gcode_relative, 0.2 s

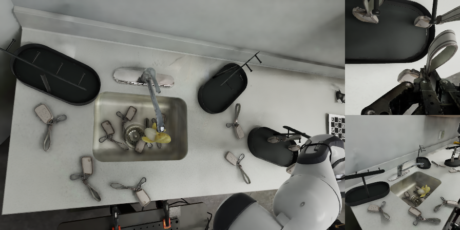R 352 -669 327, 4 -39 -92, -26 -89 37, 9. Camera 441 204 1018, 15 -36 -92, -4 -93 36

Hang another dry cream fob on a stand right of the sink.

G91 G1 X-0.4 Y0.1 Z0.2 A0.0 B0.0 C0.0 S0.2
